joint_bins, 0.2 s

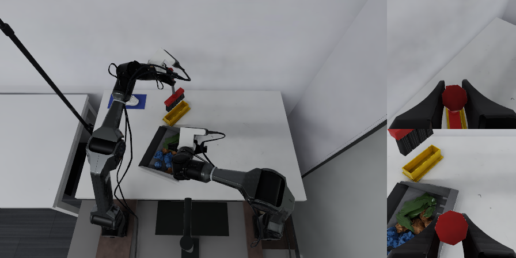R joints 69 104 -77 -53 64 96, 284 11 176, 73 -8 -68, -9 -100 2, 20. L joints -12 120 -129 -31 59 39, 529 86 302, 56 -55 -62, -72 -69 -4, 19. Camera -107 -11 957, 50 1 -87, 2 -100 0

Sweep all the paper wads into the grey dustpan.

128 128 128 128 128 128 0 128 128 127 128 129 127 0
